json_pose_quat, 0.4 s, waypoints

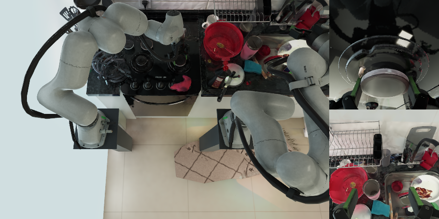R 352 -612 439, 84 0 -55, 0 -100 -1, 90. L 411 -102 18, -30 -17 -94, 48 -88 1, 80. Camera -249 9 1227, 27 -1 -96, 0 -100 1
{"right": {"position": [0.352, -0.612, 0.439], "rotation": [0.004, -0.880, 0.003, -0.475], "gripper": 0.090}, "left": {"position": [0.411, -0.102, 0.018], "rotation": [0.047, 0.955, 0.241, -0.167], "gripper": 0.080}}

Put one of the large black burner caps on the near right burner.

{"left": {"rotation": [0.048, 0.955, 0.241, -0.167], "gripper": 0.044}}
